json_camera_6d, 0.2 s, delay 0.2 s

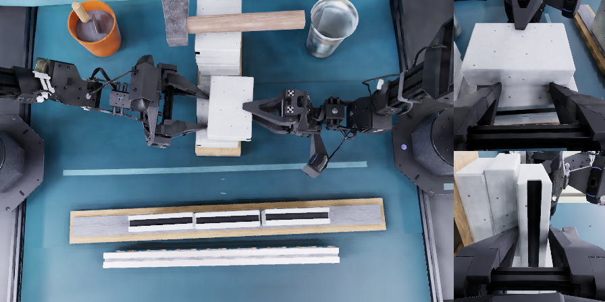R 42 -77 760, -100 -6 1, 0 -19 -98, 30. L -46 -77 766, 93 12 34, -5 98 -20, 53. Camera 847, 0 -20 -98
{"right": {"position": [0.042, -0.077, 0.760], "rotation": [-0.058, 0.979, -0.194, 0.002, -0.194, -0.981], "gripper": 0.030}, "left": {"position": [-0.046, -0.077, 0.766], "rotation": [0.359, -0.172, -0.917, -0.055, 0.977, -0.205], "gripper": 0.053}}

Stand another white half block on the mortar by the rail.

{"right": {"position": [0.044, -0.081, 0.744], "rotation": [-0.064, 0.979, -0.193, -0.002, -0.194, -0.981], "gripper": 0.018}, "left": {"position": [-0.057, -0.076, 0.759], "rotation": [0.346, -0.163, -0.924, -0.064, 0.978, -0.197], "gripper": 0.054}}
